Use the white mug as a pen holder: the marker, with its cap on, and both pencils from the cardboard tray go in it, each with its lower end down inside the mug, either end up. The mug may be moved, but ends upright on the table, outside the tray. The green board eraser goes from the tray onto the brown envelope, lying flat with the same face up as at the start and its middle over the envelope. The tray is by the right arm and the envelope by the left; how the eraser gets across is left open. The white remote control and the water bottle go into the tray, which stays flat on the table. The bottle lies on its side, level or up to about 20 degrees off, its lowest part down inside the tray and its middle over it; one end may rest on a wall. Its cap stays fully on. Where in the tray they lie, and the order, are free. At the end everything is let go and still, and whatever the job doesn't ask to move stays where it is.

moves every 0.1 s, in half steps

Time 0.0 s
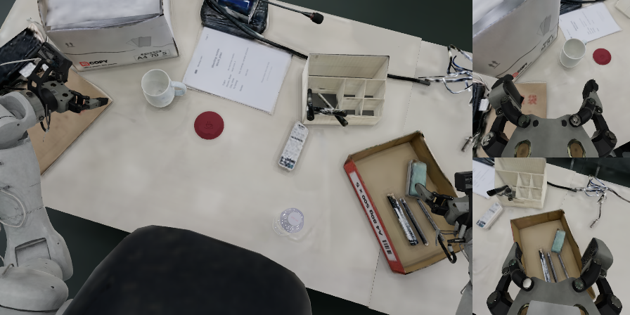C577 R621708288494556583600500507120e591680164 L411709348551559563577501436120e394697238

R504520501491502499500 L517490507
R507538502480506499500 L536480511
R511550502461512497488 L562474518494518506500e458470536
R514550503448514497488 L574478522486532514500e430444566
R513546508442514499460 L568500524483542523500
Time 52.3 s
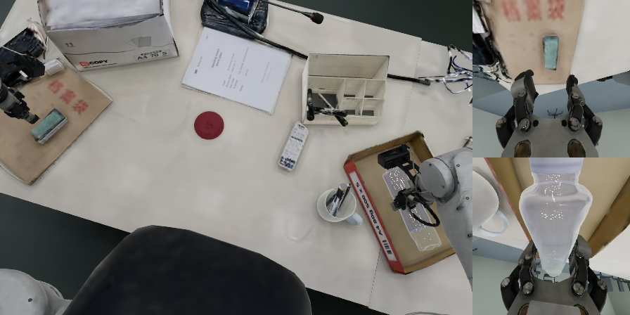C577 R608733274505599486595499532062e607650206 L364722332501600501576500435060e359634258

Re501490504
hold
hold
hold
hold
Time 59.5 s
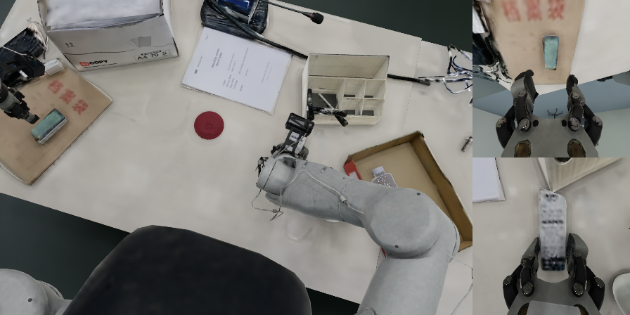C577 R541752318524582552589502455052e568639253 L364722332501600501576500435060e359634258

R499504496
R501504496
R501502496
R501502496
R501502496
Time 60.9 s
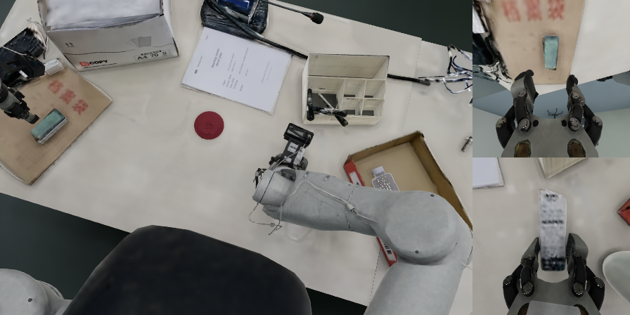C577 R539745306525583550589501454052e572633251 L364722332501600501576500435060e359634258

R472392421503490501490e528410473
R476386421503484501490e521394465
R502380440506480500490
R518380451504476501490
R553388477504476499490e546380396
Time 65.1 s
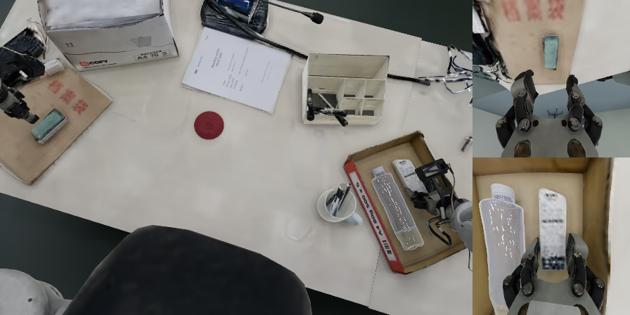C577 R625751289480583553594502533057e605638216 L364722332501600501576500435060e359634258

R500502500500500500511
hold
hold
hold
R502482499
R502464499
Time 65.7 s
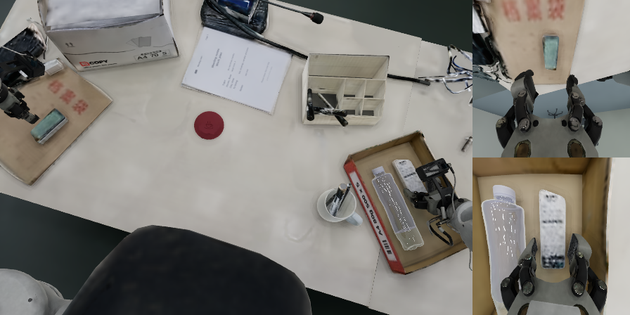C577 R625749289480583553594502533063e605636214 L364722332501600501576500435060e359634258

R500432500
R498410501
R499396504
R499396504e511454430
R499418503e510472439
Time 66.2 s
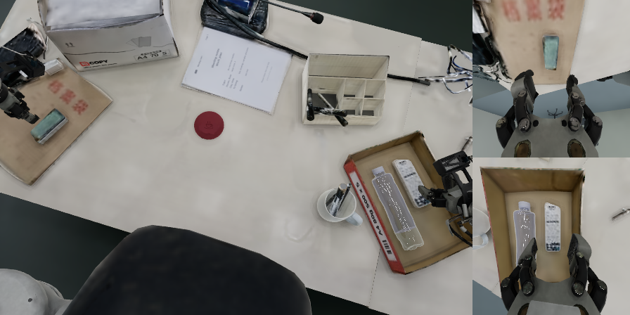C577 R625728288480583552594502533063e607624204 L364722332501600501576500435060e359634258

R497436510
R497468503
R500490500
R499502496
hold
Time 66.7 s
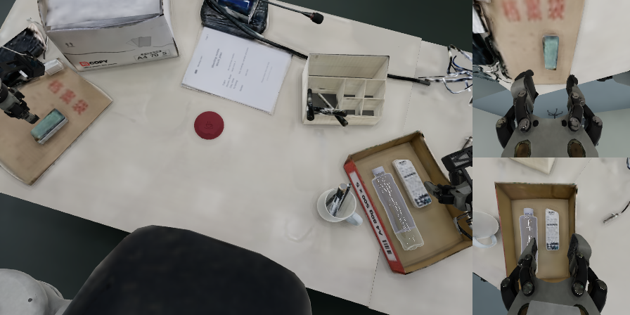C577 R625722289480582553594502533063e607622200 L364722332501600501576500435060e359634258

hold
hold
hold
hold
hold
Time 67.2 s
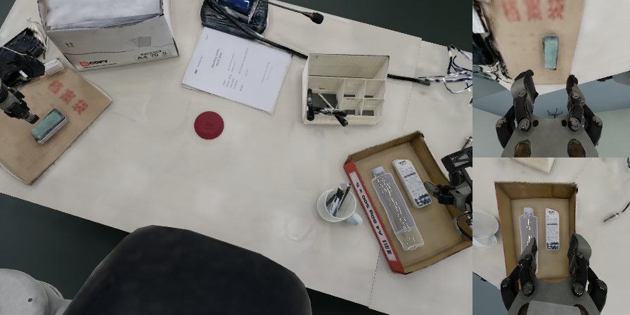C577 R625722289480582553594502533063e608622200 L364722332501600501576500435060e359634258

hold
hold
hold
hold
hold
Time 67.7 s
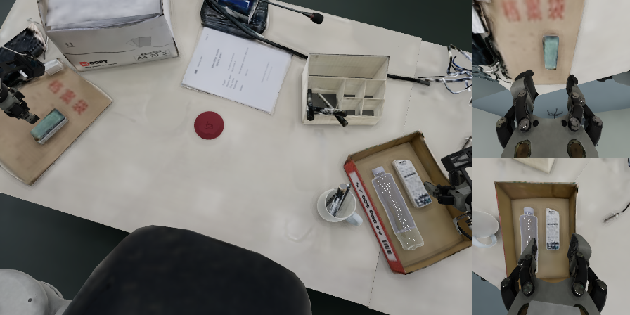C577 R625722289480583553594502533063e608622200 L364722332501600501576500435060e359634258

done
